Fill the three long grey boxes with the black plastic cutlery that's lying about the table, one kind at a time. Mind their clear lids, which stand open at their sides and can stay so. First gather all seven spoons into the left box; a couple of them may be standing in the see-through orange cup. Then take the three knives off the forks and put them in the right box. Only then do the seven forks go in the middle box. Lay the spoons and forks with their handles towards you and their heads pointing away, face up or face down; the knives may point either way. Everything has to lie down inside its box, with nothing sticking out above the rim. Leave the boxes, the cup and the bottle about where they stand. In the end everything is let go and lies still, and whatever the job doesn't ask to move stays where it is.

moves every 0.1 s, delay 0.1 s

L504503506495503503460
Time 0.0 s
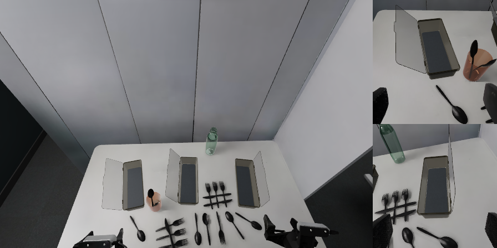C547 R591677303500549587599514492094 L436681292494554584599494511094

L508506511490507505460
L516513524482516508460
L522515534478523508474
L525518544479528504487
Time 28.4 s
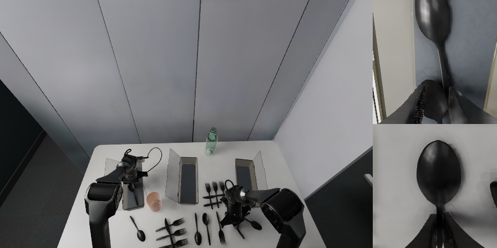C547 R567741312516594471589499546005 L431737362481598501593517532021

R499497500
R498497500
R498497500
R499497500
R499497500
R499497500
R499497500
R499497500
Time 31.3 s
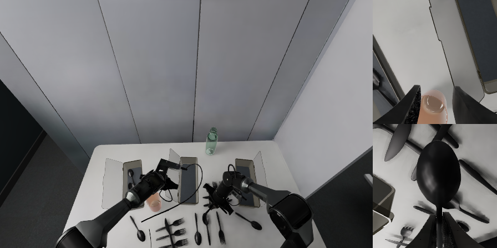C547 R536724328472595483567507426005 L480696345501590545596511476029

R496503503 L569519464503526495500
R496504503 L568530461501526496500
R497504503 L567537460500526498500
R498503503 L562541461499524499500
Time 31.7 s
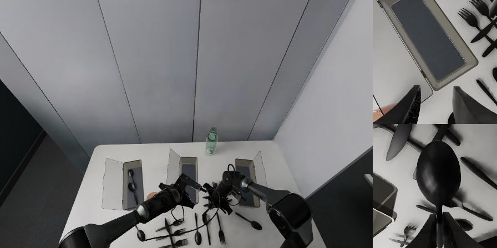C547 R535725328471594483566506425005 L502702334519587545585508449029

R498502502 L558541462499523499500
R498500501 L546533470500518498500
L536525477500514498500
L520514488500508499500
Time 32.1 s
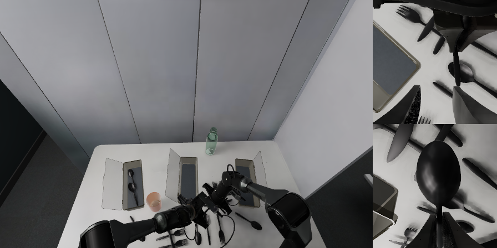C547 R535725328471594483566507425005 L520714322530587538570507429029

L510507496500504499500
L504502500
L503501501
L501502501
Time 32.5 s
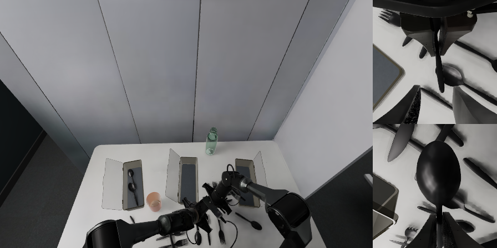C547 R535725328471594483566507425005 L524716320533587537567506426029

L501502501
L501502501
hold
hold
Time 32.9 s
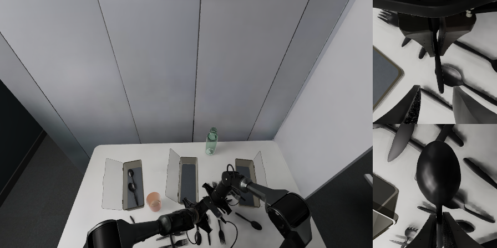C547 R535725328471594483566507425005 L524717320533587537566506426029

hold
hold
L505508503501498500500
L509516506502496501500
L512522509501496501500
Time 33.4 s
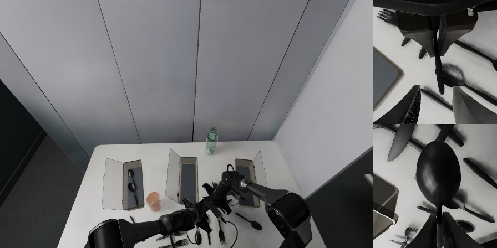C547 R535725328471594483566507425005 L524719321532587537567507426029

L513522510501497500500
L510513507
L506504504
L504498503
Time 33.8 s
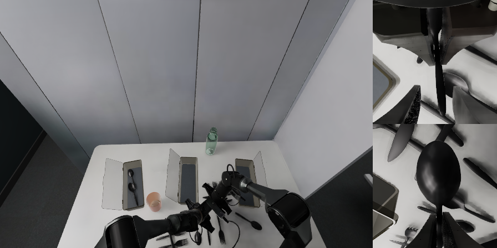C547 R535725328471594483566507425005 L527726323529588538569509428029

L503497502
L503497502500499499470
L502498501500499499470
L502498501500500499484
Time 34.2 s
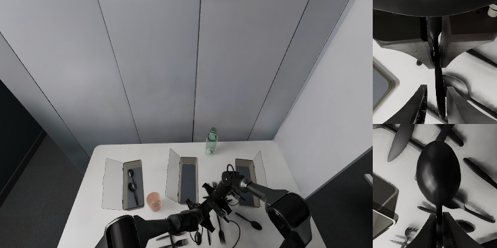C547 R535725329471594484565507425005 L527726323530587539569509428012

L501499501500500499494
L501499501500500499494
L501499500500500499494
hold
R501501500500500499518
R501501500500500499518
R506492502500500499528
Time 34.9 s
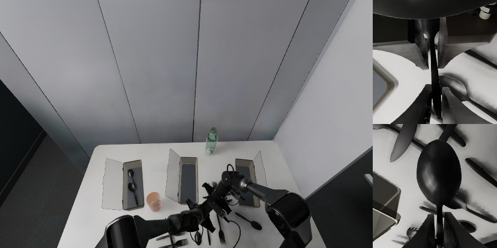C547 R534725329471594484565508425015 L528726323531587539569508428007

R511482505499501500517
R522481503498507499508 L498500501
R530482501496513499500 L498500501
R548495489493529498500 L498500501
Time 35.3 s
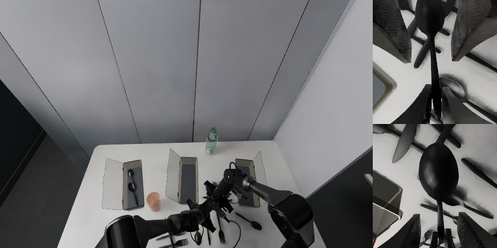C547 R537721330470594485562507422036 L528726323531587539569507428007

R563506476490541497500 L498500500
R571513465494546495500 L490494506501497501494
R568513464500544493500 L483489511501495501494
R566513475507535491500 L468476522501489500494
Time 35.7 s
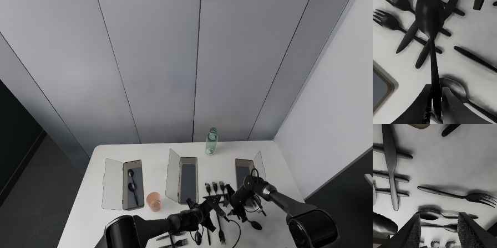C547 R557722322469595489526497403036 L528724324531586539569507428007

R567514486509527489500 L456468530501485500494
R560515495509519488500 L447460535501482499494
R551515499508515489500 L442457537501481498494
R533519500505509493500 L438457536502480497494
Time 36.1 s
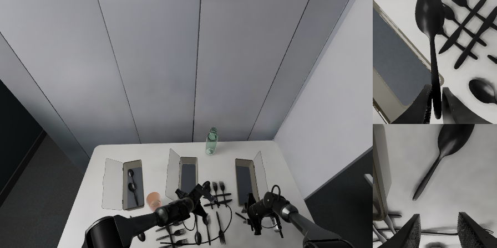C547 R576727317479598505496504400036 L515712335527584547580507441007

R519523500503506496500 L436459534502480496494
R509517500501502498500 L433467531501479497494
R504511499 L431474529499480498494
R502505498 L430490526496480501494
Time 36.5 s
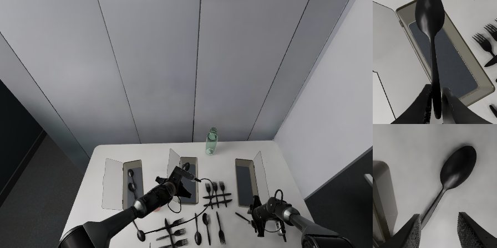C547 R582732318484598510490509401036 L494698347519581555592505462007

R502503497 L431501523494481502494
R502503497 L431516521492481504494
R501503497 L429525520490482504494
R501502497 L429538516487482504494
